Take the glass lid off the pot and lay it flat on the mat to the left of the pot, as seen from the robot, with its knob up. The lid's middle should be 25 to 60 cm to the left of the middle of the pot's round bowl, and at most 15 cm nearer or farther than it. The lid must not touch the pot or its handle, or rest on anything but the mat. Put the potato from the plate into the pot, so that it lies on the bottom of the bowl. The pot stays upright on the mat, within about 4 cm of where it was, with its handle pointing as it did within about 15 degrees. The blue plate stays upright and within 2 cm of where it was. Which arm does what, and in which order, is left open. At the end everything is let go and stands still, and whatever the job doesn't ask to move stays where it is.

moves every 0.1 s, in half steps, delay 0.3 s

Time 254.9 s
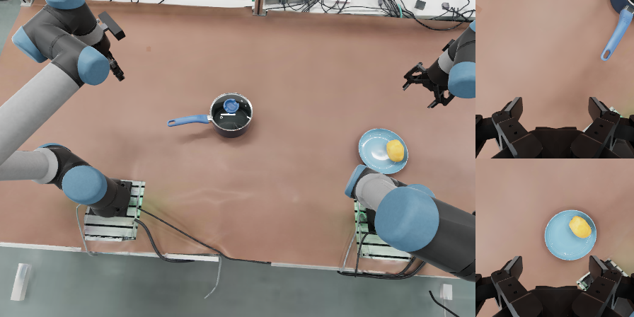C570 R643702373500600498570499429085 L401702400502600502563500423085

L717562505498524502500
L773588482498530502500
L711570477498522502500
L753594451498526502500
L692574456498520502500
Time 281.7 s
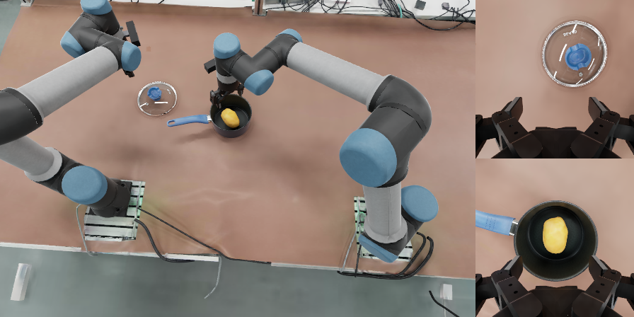C570 R491738393500600500584500554085 L394735428500600500533500406085

hold
hold
hold
hold
hold
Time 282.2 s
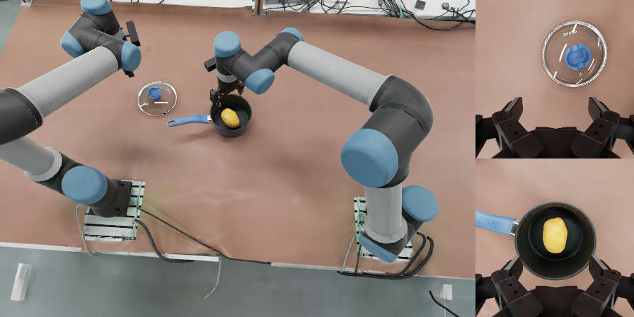C570 R491736393500600500584500554085 L394735428500600500533500406085

R500504500
R500504498
R500504498
R500504498
R500504498
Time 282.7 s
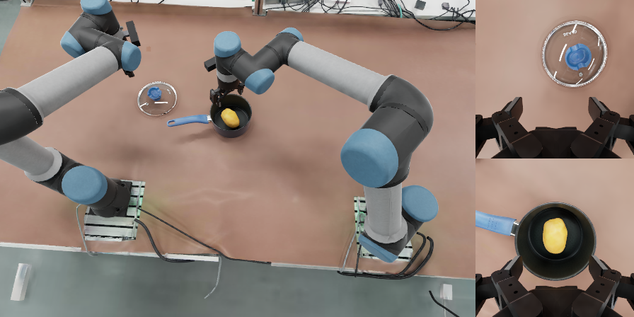C570 R491736393500600500584500554085 L394735428500600500533500406085

R500504498
hold
hold
hold
hold
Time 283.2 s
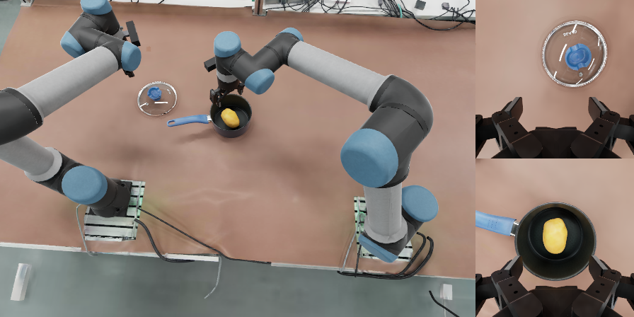C570 R491736393500600500584500554085 L394735428500600500533500406085

hold
hold
hold
hold
hold
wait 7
done
